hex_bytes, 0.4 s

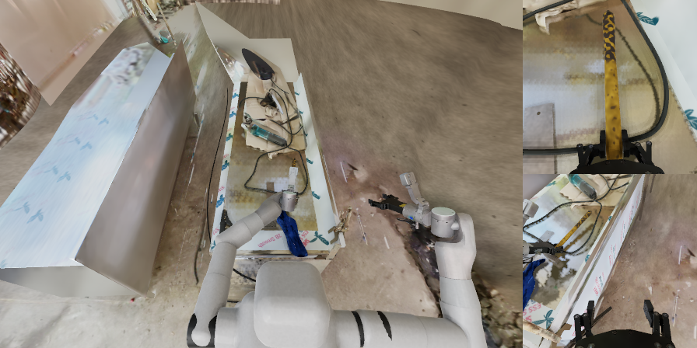R 513 803 515, -32 60 73, 93 4 38, 70. L 173 1030 703, 16 71 69, 98 -3 -19, 22. Camera 1051, 1 78 63, 100 -1 0

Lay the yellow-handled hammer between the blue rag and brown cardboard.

8008008008008008000008A58056E87FD7F57F7508
